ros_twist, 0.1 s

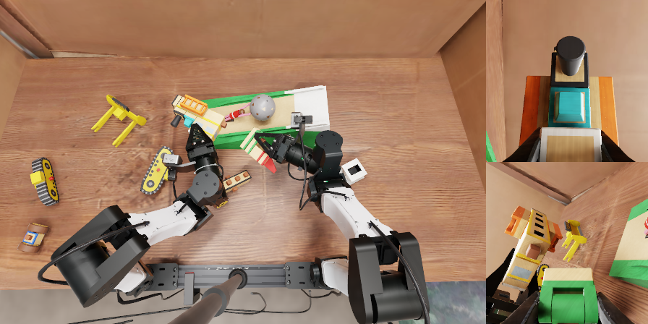R 348 -82 192, 52 84 -17, 35 -39 -85, 31. L 360 86 209, 96 29 2, -2 1 100, 31. Camera 53 -33 850, 33 0 -95, -1 -100 0

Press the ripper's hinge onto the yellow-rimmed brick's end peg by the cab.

right_twist: {linear: {x: 0.013, y: 0.044, z: 0.020}, angular: {x: 0.46, y: 0.38, z: 0.21}}
right_gripper: {position: 0.000}
left_twist: {linear: {x: 0.002, y: 0.002, z: 0.005}, angular: {x: 0.00, y: 0.00, z: 0.00}}
left_gripper: {position: 0.000}
